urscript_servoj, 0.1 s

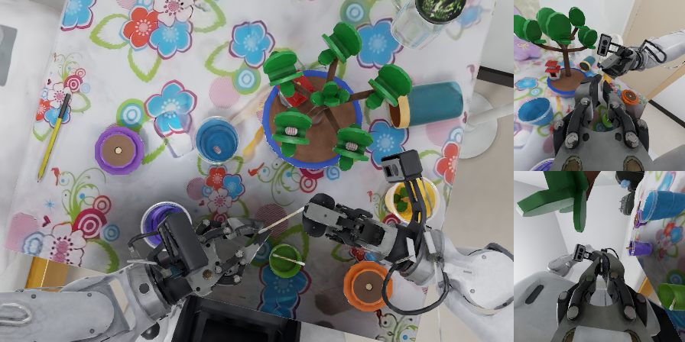R joints -51 -35 11 -97 50 -34 32, 289 -17 189, 14 99 8, -1 8 -100, 2. L joints 78 -32 -14 -121 50 18 30, 247 38 193, 67 -74 -6, -72 -66 21, 3. Camera 281 65 849, 6 0 -100, 24 -97 2
servoj([-0.8984, -0.6193, 0.1888, -1.6983, 0.8726, -0.5921, 0.5541]) # right
rq_move(250) # right
servoj([1.3664, -0.5594, -0.2483, -2.1052, 0.8694, 0.3178, 0.5282]) # left
rq_move(250) # left

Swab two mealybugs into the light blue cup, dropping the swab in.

rq_move(222) # right
servoj([1.3663, -0.5589, -0.2486, -2.1064, 0.8691, 0.3176, 0.5282]) # left
rq_move(255) # left
